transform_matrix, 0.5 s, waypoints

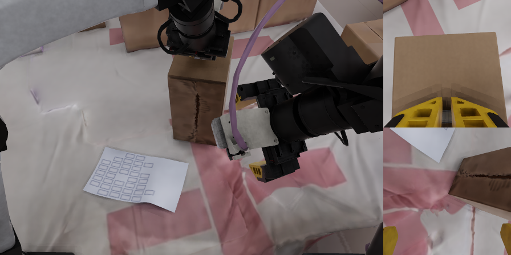R 184 -91 172, 35 43 -83, 83 27 49, 94. L 347 -17 219, 56 -11 -82, -21 -98 -1, 8. Camera -89 -3 554, 60 1 -80, 1 -100 0
right matrix: -0.437 0.829 0.349 0.184 0.861 0.274 0.428 -0.091 0.259 0.488 -0.834 0.172; gripper: 0.094
left matrix: 0.803 -0.206 0.559 0.347 -0.175 -0.978 -0.110 -0.017 0.569 -0.010 -0.822 0.219; gripper: 0.008

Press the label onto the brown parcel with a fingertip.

right matrix: -0.438 0.829 0.348 0.184 0.860 0.274 0.430 -0.091 0.261 0.488 -0.833 0.172
left matrix: 0.792 -0.206 0.574 0.350 -0.160 -0.978 -0.131 -0.021 0.589 0.011 -0.808 0.227
